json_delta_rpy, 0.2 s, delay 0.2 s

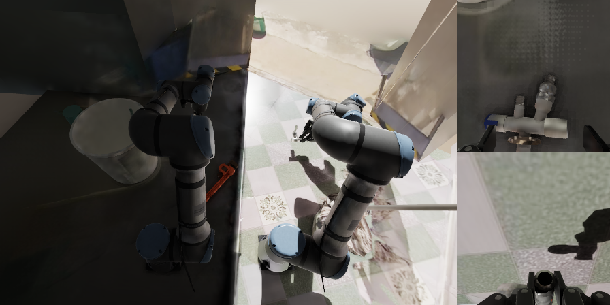R 542 -421 76, -8 59 -80, -99 -11 2, 22. L 599 139 105, -20 24 -95, 98 10 -18, 87. Camera -194 -13 1056, 55 -2 -83, -1 -100 2

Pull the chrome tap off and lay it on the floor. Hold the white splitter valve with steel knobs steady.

{"right": {"position": {"x": -3.8, "y": -30.0, "z": -15.5}, "grip": 0.00}, "left": {"grip": 1.00}}
